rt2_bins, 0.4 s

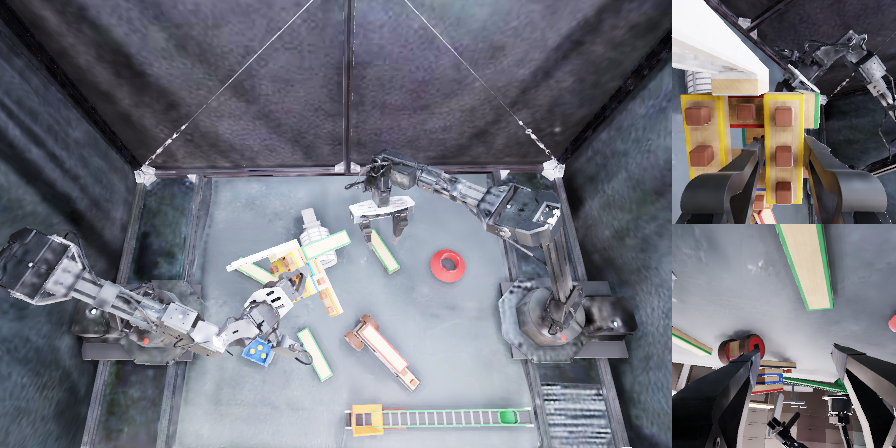R 179 -81 95, -56 -3 -83, 24 -96 -12, 55. L 55 104 246, 68 -58 -45, 3 -58 81, 31. Camera -188 18 1056, 40 2 -92, 0 -100 -2

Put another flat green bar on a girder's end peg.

0 131 126 113 118 120 159 15 128 128 128 128 128 128 255
